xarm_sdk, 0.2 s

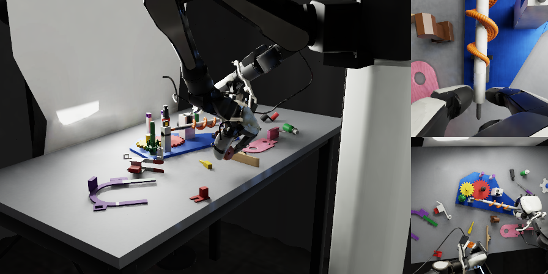R 425 -114 66, -10 29 -95, 98 -15 -15, 13, tips -14 -90 78, -13 -52 83, -23 -74 14, -41 -74 7, -58 -73 -5. L 234 113 58, 28 0 -96, -11 -99 -3, 36, tips 12 -102 79, 13 -41 79, 18 -72 14, 35 -73 4, 53 -71 -3. Camera -527 1046 492, 64 -71 -31, -74 -67 0
right.set_servo_cartesian([425.0, -114.4, 66.0, -171.1, -15.5, 78.7])
right.set_gripper_position(115)
right.move_thumb(-13.7, -90.4, 77.7)
right.move_index(-12.8, -51.5, 82.8)
right.move_middle(-23.1, -74.3, 14.5)
right.move_ring(-40.8, -74.2, 7.4)
right.move_little(-58.0, -72.7, -4.9)
left.set_servo_cartesian([233.7, 113.0, 57.9, -178.2, -16.2, -6.8])
left.set_gripper_position(329)
left.move_thumb(11.9, -102.5, 78.9)
left.move_index(12.6, -40.8, 78.9)
left.move_middle(18.3, -72.4, 14.1)
left.move_ring(35.2, -72.8, 4.2)
left.move_little(52.6, -71.4, -3.1)

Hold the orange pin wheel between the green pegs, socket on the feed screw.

right.set_servo_cartesian([419.2, -117.1, 61.8, -175.5, -14.3, 80.4])
right.set_gripper_position(0)
right.move_thumb(-13.7, -91.3, 77.9)
right.move_index(-12.7, -50.7, 83.1)
left.set_servo_cartesian([250.6, 115.0, 77.3, -175.8, -17.9, -4.2])
left.set_gripper_position(0)
